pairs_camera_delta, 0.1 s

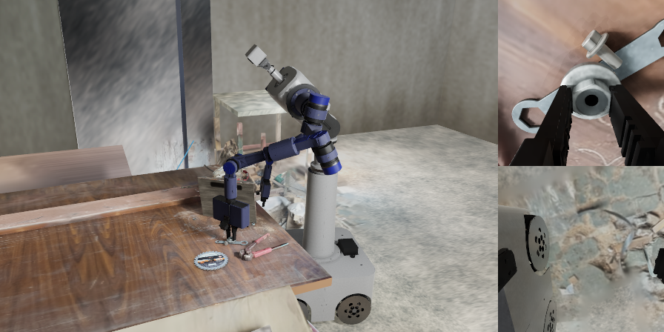R 88 233 2846, -14 94 31, -8 -33 94, 82. L -68 271 1701, 0 94 34, -79 -21 57, 20. Base. Camera 867, 0 -94 -34

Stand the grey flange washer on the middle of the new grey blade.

R: position x=+0 y=+0 z=+0 | L: position x=-7 y=-26 z=-13 rotation rx=+0.0 ry=+0.2 rz=-0.1 grip=-15 | base forward=+0 left=+0 turn_left=+0.0
